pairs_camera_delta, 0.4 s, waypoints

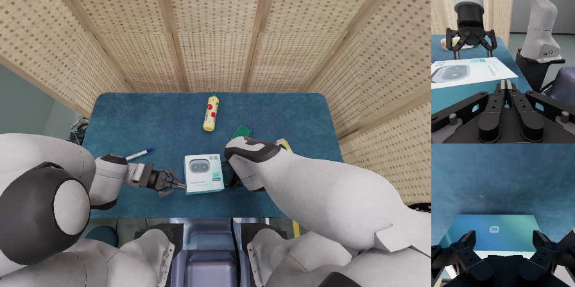R 40 146 788, -55 35 76, 12 93 -34, 85. L -145 181 722, 93 29 23, -17 89 -43, 1. Camera 862, 0 -36 -93

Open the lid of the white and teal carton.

R: position x=-16 y=+4 z=-7 rotation rx=-1.1 ry=-1.6 rz=-0.1 | L: position x=+2 y=+2 z=-8 rotation rx=-1.1 ry=+0.4 rz=-0.5 grip=-1
